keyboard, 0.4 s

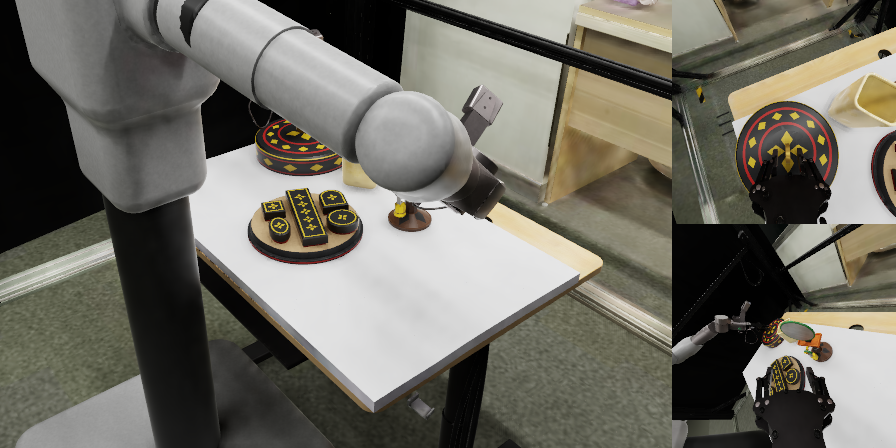R 121 562 1051, -18 37 91, 75 65 -11, 62. L -77 697 1490, 51 85 14, 28 0 -96, 35. Camera 783, 0 55 83, 100 0 0

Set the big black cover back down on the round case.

L> d1 f3 x35
